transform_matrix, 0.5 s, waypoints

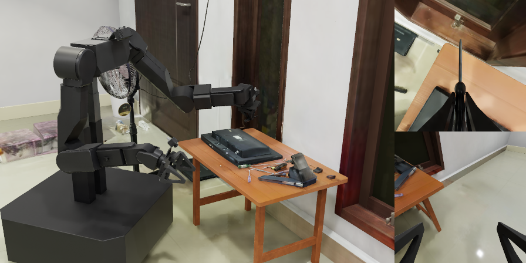R 449 -228 104, 94 1 -34, 0 -100 -1, 99. L 496 514 89, 9 41 -91, 97 -23 -1, 13. Camera 985 -1606 805, -32 88 -34, 94 34 0
right matrix: 0.339 0.002 0.941 0.449 -0.007 -1.000 0.005 -0.228 0.941 -0.008 -0.339 0.104; gripper: 0.099
left matrix: 0.217 0.972 0.089 0.496 0.882 -0.234 0.408 0.514 0.418 -0.010 -0.909 0.089; gripper: 0.013

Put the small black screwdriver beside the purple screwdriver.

left matrix: 0.247 0.961 0.123 0.499 0.853 -0.276 0.443 0.510 0.460 -0.004 -0.888 0.101; gripper: 0.000
